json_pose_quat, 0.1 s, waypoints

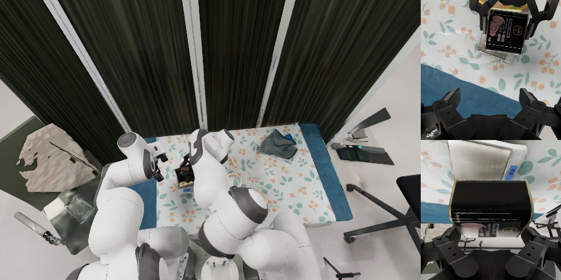R 364 193 136, -28 67 -69, -93 -37 2, 84. L 336 304 226, 9 -11 -99, -87 -50 -2, 85. Camera -116 24 1233, 53 3 -85, 3 -100 -2
{"right": {"position": [0.364, 0.193, 0.136], "rotation": [0.214, -0.759, 0.517, 0.333], "gripper": 0.084}, "left": {"position": [0.336, 0.304, 0.226], "rotation": [0.026, 0.863, -0.500, 0.068], "gripper": 0.085}}

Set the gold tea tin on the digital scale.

{"right": {"position": [0.378, 0.208, 0.101], "rotation": [0.224, -0.754, 0.530, 0.316], "gripper": 0.044}, "left": {"position": [0.336, 0.305, 0.226], "rotation": [0.025, 0.861, -0.504, 0.069]}}
